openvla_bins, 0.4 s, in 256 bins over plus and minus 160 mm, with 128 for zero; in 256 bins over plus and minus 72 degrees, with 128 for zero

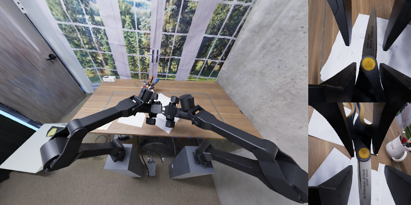R 67 53 576, -66 -6 75, 22 -97 12, 38. L 29 49 582, 60 15 79, -10 99 -11, 22. Camera 626, 0 -68 -73

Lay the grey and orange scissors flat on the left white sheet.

148 127 121 124 132 134 139 122 126 126 127 127 125 0
